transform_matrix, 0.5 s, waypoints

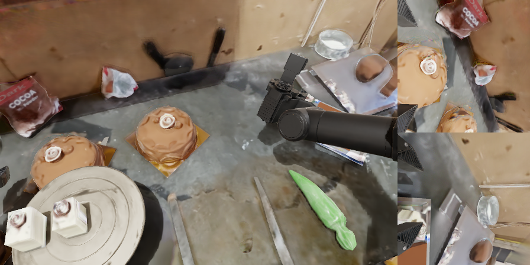R 690 -379 115, 66 -58 -49, -67 -74 -3, 77. L 477 447 218, 75 -31 -58, -37 -93 1, 108. Camera 148 30 709, 57 -9 -82, -16 -99 0
right matrix: 0.344 -0.672 0.656 0.690 -0.344 -0.740 -0.577 -0.379 0.874 -0.028 -0.486 0.115; gripper: 0.077
left matrix: 0.548 -0.367 0.752 0.477 -0.203 -0.930 -0.305 0.447 0.811 0.014 -0.584 0.218; gripper: 0.108

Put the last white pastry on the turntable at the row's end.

right matrix: 0.311 -0.753 0.580 0.673 -0.354 -0.658 -0.664 -0.419 0.882 0.001 -0.472 0.106
